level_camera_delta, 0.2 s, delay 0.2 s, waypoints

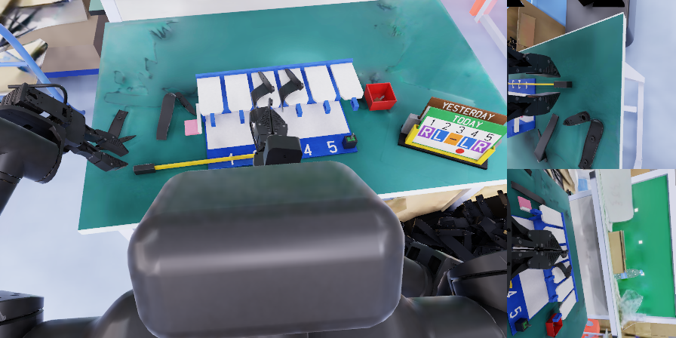R 32 541 426, -3 20 98, 99 13 1, 3. L -320 701 431, 49 87 8, -15 0 99, 30. Camera 775, 0 87 50, 100 0 0

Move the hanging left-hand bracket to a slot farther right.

R544480488500499498497 L500498500501500500501
